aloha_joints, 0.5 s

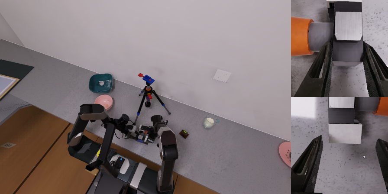R joints 31 103 -58 30 16 -62, 231 -128 90, -3 37 -93, 100 8 0, 59. L joints -51 118 -38 -43 -23 24, 214 -45 56, 8 -82 -57, -100 -9 0, 32. Camera -161 -277 1152, 54 24 -81, 41 -91 0
[-0.884, 2.067, -0.661, -0.749, -0.398, 0.415, 0.36, 0.544, 1.794, -1.017, 0.520, 0.281, -1.076, 0.67]

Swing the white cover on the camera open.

[-0.884, 2.068, -0.661, -0.751, -0.399, 0.416, 0.00, 0.561, 1.810, -1.005, 0.501, 0.270, -1.064, 0.66]
